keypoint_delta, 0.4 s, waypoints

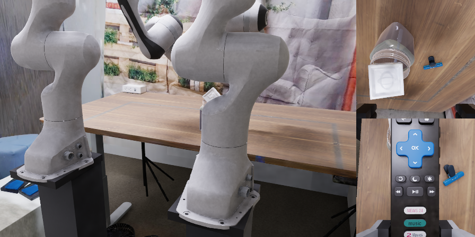R 269 183 1169, 0 100 2, 35 -2 94, 41. L 85 194 1255, 70 71 -5, 10 -4 99, 73. Camera 417, 0 29 96, 100 0 0

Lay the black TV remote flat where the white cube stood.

R372503612515499534487501458 L440429606473538469423531469
